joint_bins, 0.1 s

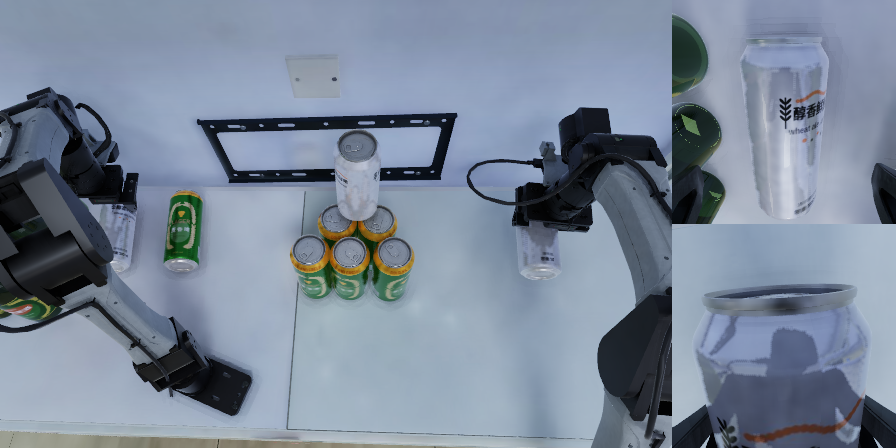R joints 16 129 119 -71 -3 2, 454 -166 100, 13 9 -99, 26 -96 -5, 67. L joints 50 103 82 -65 -9 22, 203 592 107, -8 16 -98, 47 -87 -18, 98. Camera -1 3 787, 42 21 -88, 37 -93 -5

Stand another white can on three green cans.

129 116 114 140 117 128 66 128 128 128 128 128 128 255
